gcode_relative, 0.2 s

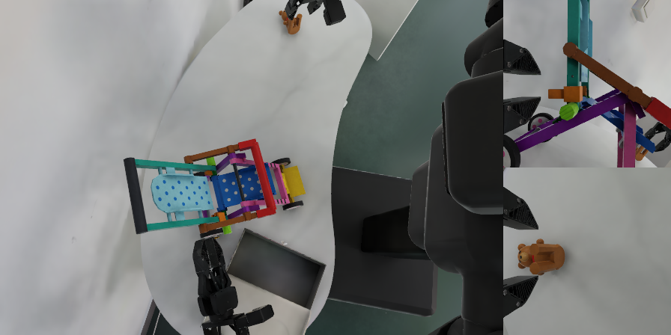R 337 -549 99, 15 -16 -98, 83 55 3, 58. L 437 171 158, 45 -89 0, -52 -26 -81, 29. Camera 329 160 963, 5 -23 -97, -98 -21 0

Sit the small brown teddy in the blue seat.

T1 G91 G1 X3.3 Y-1.0 Z-12.9 A-0.1 B1.3 C0.3 S58.4
T2 G91 G1 X0.0 Y0.0 Z0.0 A0.0 B0.0 C0.0 S29.2
